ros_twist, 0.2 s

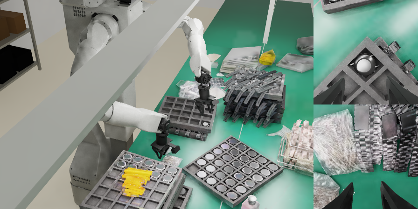R 394 -322 57, 0 0 -100, -31 -95 0, 36. L 552 -3 158, 20 -17 -96, -65 -76 0, 54. Base. Camera 848 -1642 1337, -28 78 -56, 94 34 0

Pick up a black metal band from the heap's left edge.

right_twist: {linear: {x: 0.007, y: -0.005, z: -0.018}, angular: {x: 0.00, y: -0.03, z: -0.04}}
right_gripper: {position: 0.036}
left_twist: {linear: {x: -0.001, y: 0.002, z: -0.001}, angular: {x: 0.00, y: 0.00, z: 0.00}}
left_gripper: {position: 0.053}
cmd_vel: {linear: {x: 0.000, y: 0.000}, angular: {z: 0.00}}
